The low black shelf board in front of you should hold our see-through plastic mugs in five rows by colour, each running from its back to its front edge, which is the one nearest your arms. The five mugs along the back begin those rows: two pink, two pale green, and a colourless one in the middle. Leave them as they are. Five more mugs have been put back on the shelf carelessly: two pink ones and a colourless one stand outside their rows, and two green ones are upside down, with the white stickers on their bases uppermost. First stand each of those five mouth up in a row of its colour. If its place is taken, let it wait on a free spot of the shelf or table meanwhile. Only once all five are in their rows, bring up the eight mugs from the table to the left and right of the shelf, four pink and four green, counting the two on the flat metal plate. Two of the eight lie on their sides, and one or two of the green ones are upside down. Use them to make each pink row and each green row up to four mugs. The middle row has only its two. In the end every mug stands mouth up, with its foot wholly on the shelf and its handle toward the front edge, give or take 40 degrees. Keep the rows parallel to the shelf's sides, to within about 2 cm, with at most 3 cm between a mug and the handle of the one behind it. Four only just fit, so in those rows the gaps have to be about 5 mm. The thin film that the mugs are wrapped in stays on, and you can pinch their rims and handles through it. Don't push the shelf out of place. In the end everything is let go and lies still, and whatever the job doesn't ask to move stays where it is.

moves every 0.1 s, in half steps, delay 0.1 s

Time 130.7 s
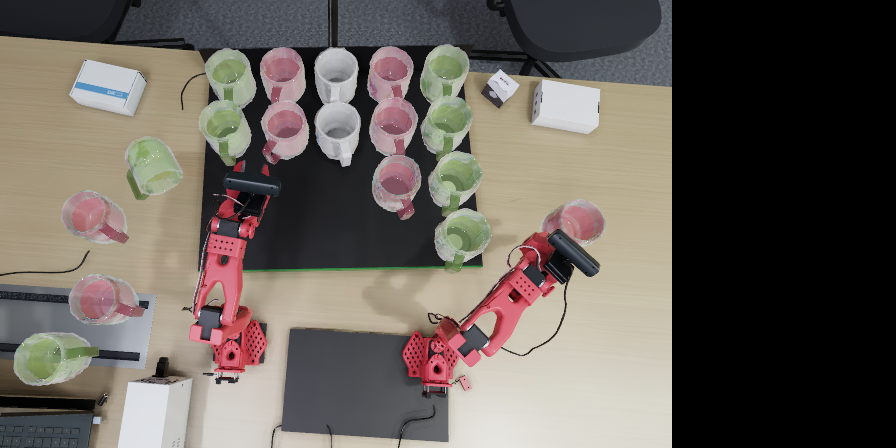C575 R605699295556564552434497575036 L467686326514553584599501483035

R505508493
R501506494
R502506496
R502506496
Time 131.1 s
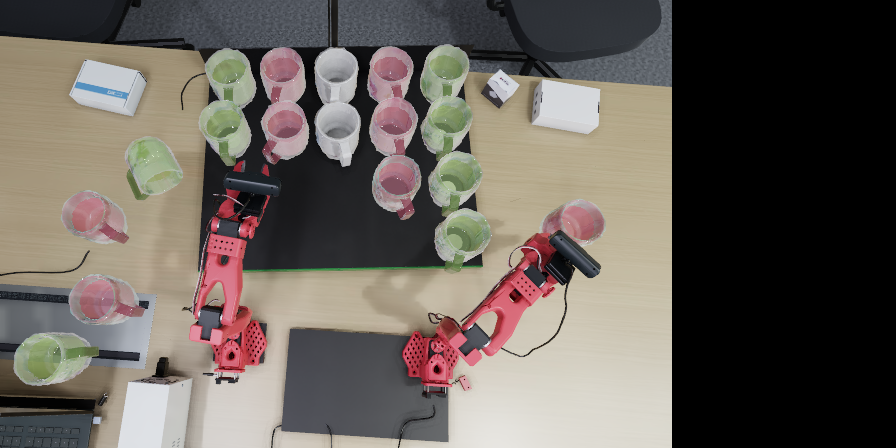C575 R605700294557564552434498575036 L467686326514553584599501483035

R502506496
R502504496
hold
hold
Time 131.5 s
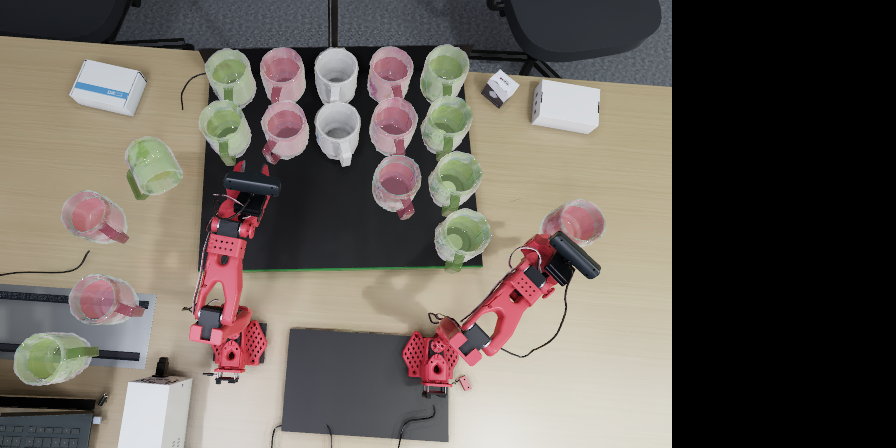C575 R605700294557564551434498575036 L467686326514553584599501483035

hold
R509514505
R515526513
R517532514
R520528516
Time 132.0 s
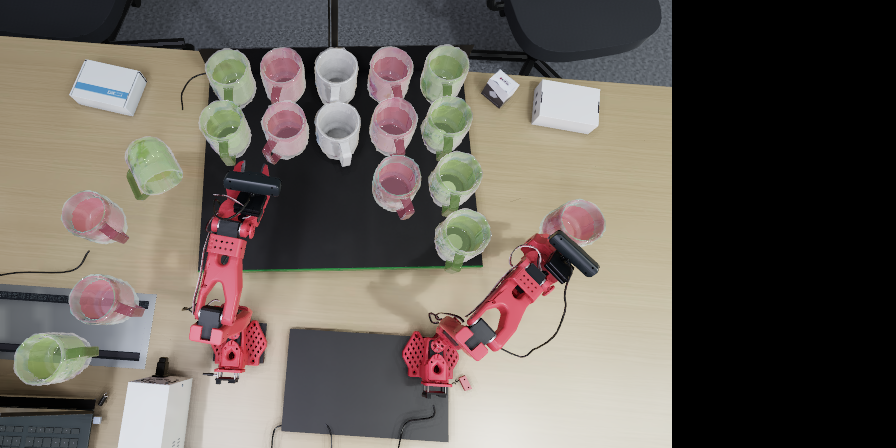C575 R607705295557565550434499575036 L467686326514553584599501483035

R522526518
R522526516
R513512509
R504498504
